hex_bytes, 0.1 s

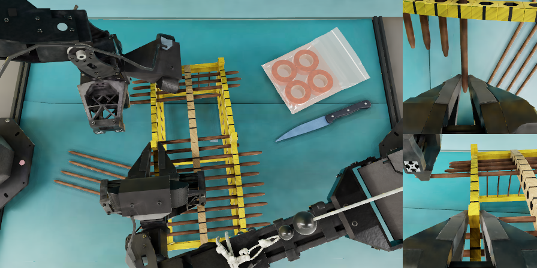R -79 504 131, -10 31 95, 99 3 10, 9. L -151 527 222, -2 100 1, 10 1 -99, 4. Camera 694, -1 96 29, 100 1 0

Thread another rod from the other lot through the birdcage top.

808800800800800800FFF82E7FD7FE800800800FFF
